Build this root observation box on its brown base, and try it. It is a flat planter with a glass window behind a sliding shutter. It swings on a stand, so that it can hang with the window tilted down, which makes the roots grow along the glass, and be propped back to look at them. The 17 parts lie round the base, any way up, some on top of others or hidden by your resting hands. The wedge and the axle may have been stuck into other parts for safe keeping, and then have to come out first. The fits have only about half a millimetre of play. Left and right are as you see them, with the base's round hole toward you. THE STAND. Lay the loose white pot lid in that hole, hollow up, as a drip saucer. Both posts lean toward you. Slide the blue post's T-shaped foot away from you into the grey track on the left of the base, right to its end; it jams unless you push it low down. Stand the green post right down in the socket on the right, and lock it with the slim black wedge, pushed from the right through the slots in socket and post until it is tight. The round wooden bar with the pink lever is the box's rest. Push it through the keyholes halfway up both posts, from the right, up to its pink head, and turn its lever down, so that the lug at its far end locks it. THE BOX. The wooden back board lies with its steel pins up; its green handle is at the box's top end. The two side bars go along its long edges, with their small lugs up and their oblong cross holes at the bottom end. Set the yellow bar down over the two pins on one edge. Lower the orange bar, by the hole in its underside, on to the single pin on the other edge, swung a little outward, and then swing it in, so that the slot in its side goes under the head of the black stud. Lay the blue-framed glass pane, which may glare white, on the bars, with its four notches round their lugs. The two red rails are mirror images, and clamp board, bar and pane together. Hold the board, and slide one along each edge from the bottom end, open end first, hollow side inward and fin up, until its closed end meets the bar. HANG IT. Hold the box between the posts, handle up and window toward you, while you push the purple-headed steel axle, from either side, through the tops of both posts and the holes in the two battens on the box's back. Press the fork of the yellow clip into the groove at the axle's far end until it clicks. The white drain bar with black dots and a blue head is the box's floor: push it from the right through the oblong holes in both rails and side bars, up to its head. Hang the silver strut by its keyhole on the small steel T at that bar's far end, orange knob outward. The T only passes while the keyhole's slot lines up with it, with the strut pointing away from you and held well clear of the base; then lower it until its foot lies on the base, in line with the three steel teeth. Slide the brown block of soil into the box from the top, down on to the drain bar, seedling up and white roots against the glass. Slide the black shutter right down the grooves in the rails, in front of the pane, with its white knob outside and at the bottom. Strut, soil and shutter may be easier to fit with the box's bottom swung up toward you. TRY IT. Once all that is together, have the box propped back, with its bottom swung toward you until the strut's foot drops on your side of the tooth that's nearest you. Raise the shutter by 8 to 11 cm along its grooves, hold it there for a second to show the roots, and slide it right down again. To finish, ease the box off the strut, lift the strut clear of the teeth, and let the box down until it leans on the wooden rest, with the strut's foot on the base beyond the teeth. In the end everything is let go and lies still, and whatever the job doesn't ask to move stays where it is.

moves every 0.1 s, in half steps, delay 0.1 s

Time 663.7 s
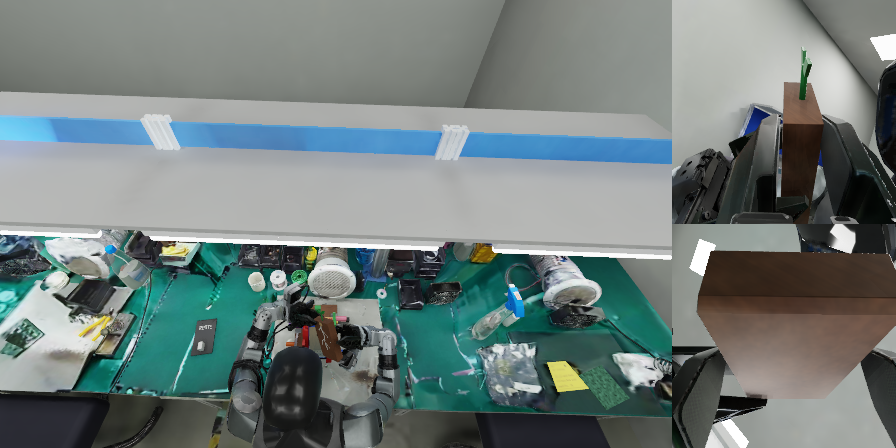C550 R499678304428436475568440458071e544725283 L493673312567438458430468436021e439721302

hold
R518518504
R535534511
R546546520
R548550522e527486490
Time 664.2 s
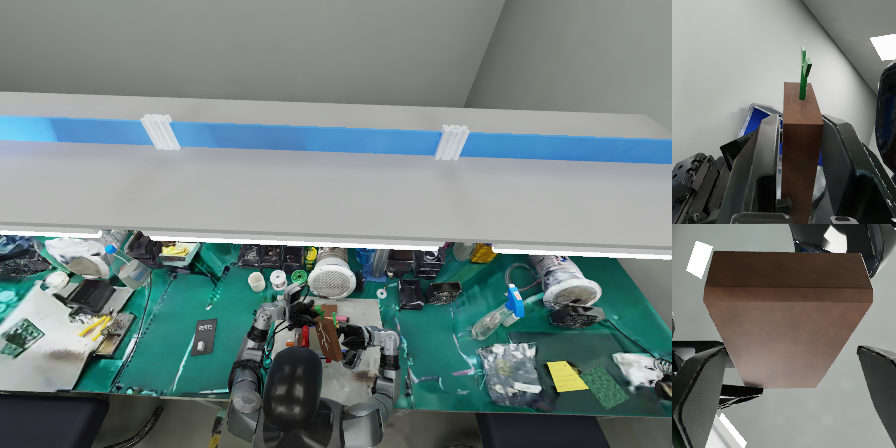C550 R501680304429435473569441459071e544725282 L493673312566438458430468436021e439721302

R532562527488518481500e547484466
R517578531481532466500
R509578529476538460500 Le512506501
R505578530476542456500 Le514506501
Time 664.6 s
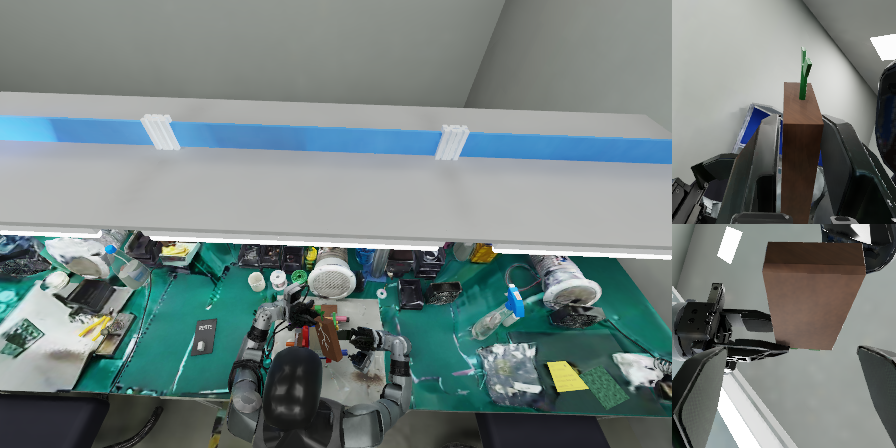C550 R508691308421440485560432457071e550724277 L493673312566438458430468436021e439721302

R509574531476544456500e537484441
R513570529476542458500e535478441 L502504504
R511570531476542458500 L498516522496490518490
R509568531476542460500 L494530541489482535490
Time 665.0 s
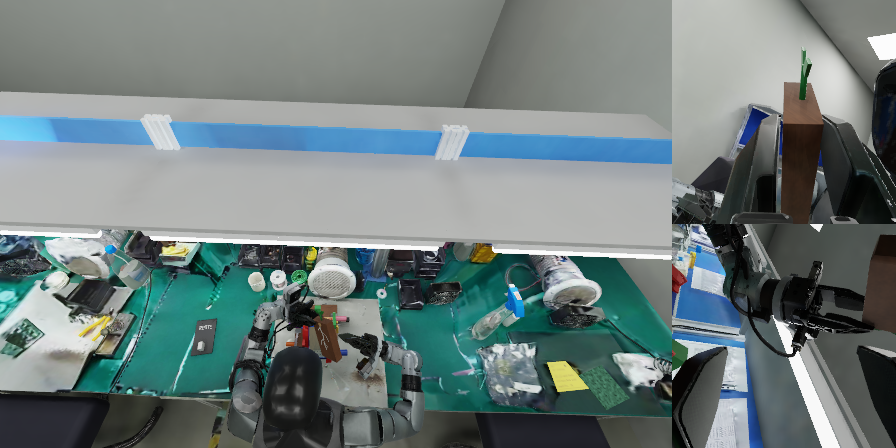C550 R510706313407467515525412459071e556722266 L493672312566438457429469436021e441721302

R513568531476544458500 L485544564486476547490
R517568531478544456500 L480548570486476547490
R512540521488528473500 L479556584490474549490
R507512511497514488500 L480564590492474549490
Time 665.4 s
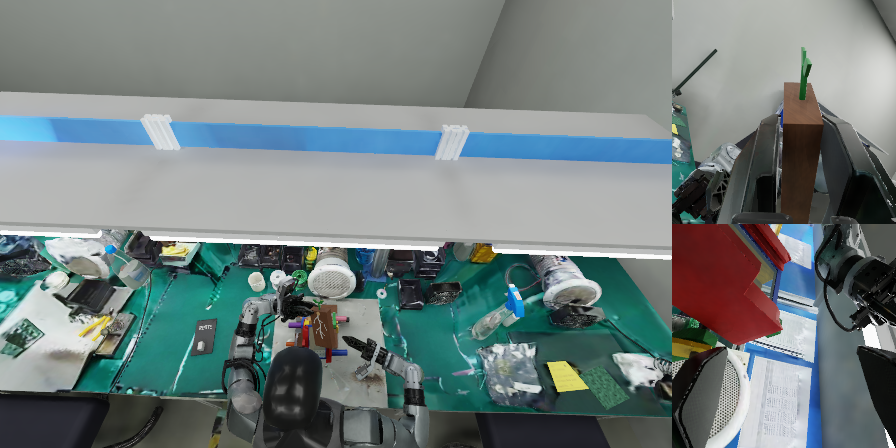C550 R511721318410498544489404474071e557721257 L490679323586457472451448430021e433715303

R506498505 L482570594496470547490
R506498501 L482576596498466546490
R506498501 L488582591506462544490
R504498502 L492584587512460543490
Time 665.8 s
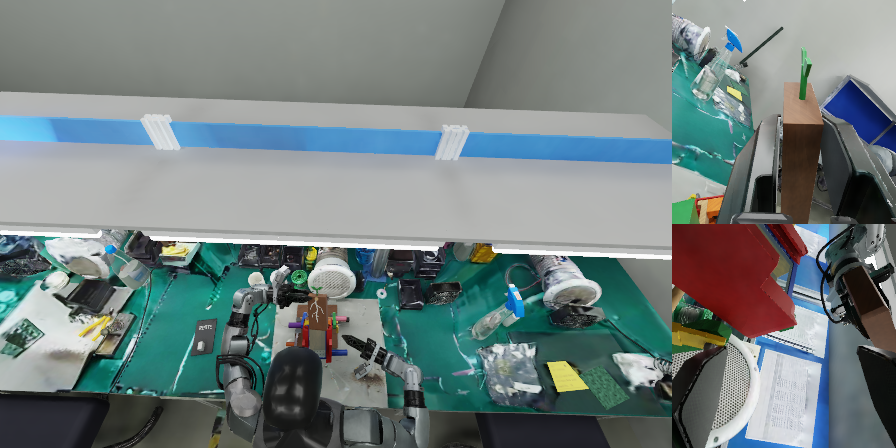C550 R511722319412502547485404475071e557721256 L486691339598483489481437425021e430707305

R504498502 L497558554508474527490
R504498502 L498526528505486514490
R504498500 L501504508502496504490
R504498500
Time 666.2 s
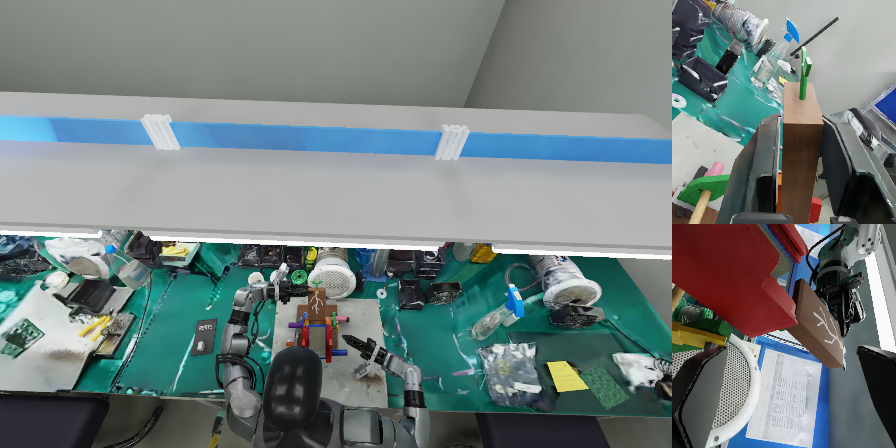C550 R511722319412502547485404475071e557721256 L485700347600498502501438421021e430705305

R504498500
R504498500
R506498501
R504498502
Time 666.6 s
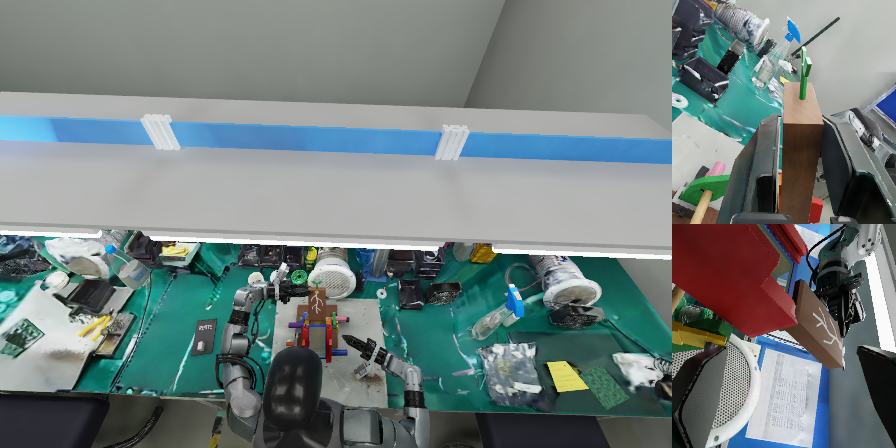C550 R511722319412502547485404475071e557721256 L486700347600499503501438421021e430705305

R504498502
hold
hold
hold
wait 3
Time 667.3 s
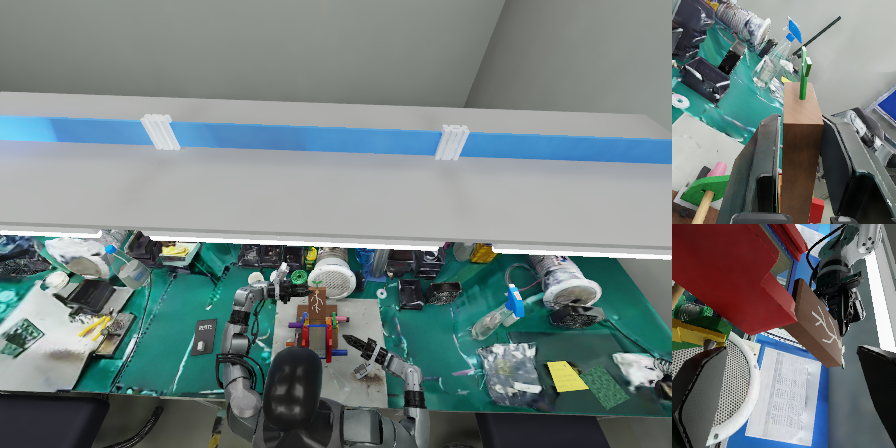C550 R512721319412502547485404475071e557721256 L486700347600499503502439421021e430705305

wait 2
L500502498
L500504496
L500506496
L498508496
L497508494
